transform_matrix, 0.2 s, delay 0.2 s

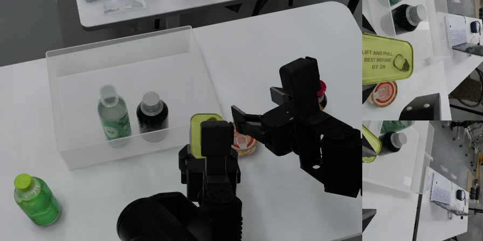R 542 -190 218, 84 23 -50, 26 -97 0, 74. L 511 -100 134, 79 -18 -59, -22 -97 -1, 61. Camera 157 35 867, 50 -12 -85, -24 -97 0
right matrix: 0.481 0.261 0.837 0.542 0.132 -0.965 0.225 -0.190 0.866 0.002 -0.499 0.218; gripper: 0.074
left matrix: 0.570 -0.222 0.791 0.511 -0.137 -0.975 -0.175 -0.100 0.810 -0.008 -0.587 0.134; gripper: 0.061

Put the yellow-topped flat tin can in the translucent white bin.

right matrix: 0.481 0.262 0.837 0.542 0.131 -0.965 0.226 -0.190 0.867 0.001 -0.498 0.218; gripper: 0.073
left matrix: 0.563 -0.223 0.795 0.522 -0.132 -0.975 -0.180 -0.105 0.815 -0.004 -0.579 0.136; gripper: 0.045
